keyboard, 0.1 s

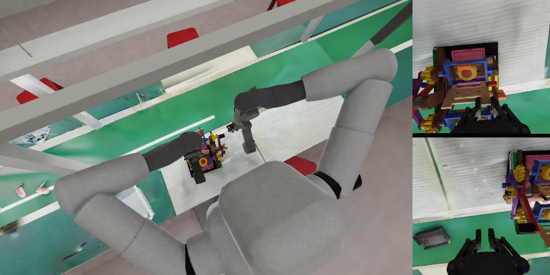R 134 795 281, -1 100 4, -94 0 -33, 13. L -58 858 166, 0 100 2, -95 1 -32, 18. Camera 1014, 0 96 29, 100 0 0

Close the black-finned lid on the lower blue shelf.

L> d2 f1 s5 x3
